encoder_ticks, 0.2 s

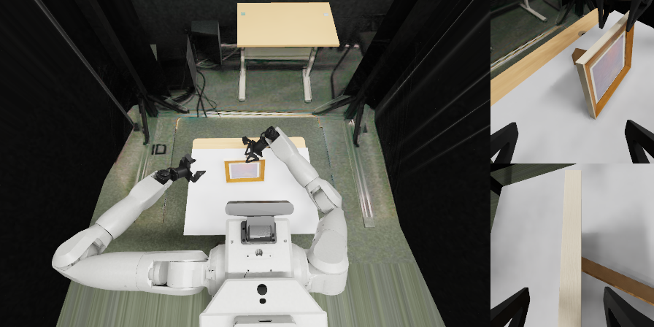R joints -42 -24 48 75 -3 -39 85, 586 18 197, -31 65 -69, 93 4 -37, 60. L joints 9 82 -35 -115 64 12 20, 503 275 267, 51 -68 -52, -77 -63 7, 88. Camera 6 40 1399, 41 -1 -91, -1 -100 0
1568,1774,2594,2906,2015,1607,3011,60,2149,2980,1653,737,2773,2184,2274,88

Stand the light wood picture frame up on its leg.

1534,1748,2583,2912,2009,1599,3040,60,2149,2980,1653,737,2773,2184,2274,90
